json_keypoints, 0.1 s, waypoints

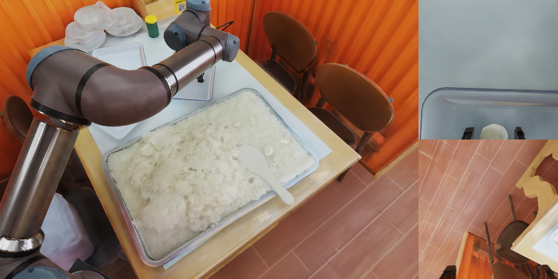R 377 -365 428, 48 -1 -88, -3 100 -3, 88. L 832 394 21, 0 0 -100, -93 -38 1, 45. Camera 128 13 795, 48 24 -84, 44 -90 0
{"right": {"points": [319.3, -363.5, 533.0, 378.8, -418.6, 429.4, 375.5, -311.1, 426.3]}, "left": {"points": [832.4, 394.9, 141.1, 801.8, 382.2, 21.3, 862.0, 406.6, 20.9]}}

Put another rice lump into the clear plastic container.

{"left": {"points": [823.8, 383.7, 202.6, 793.3, 371.5, 82.7, 853.9, 396.0, 82.6]}}
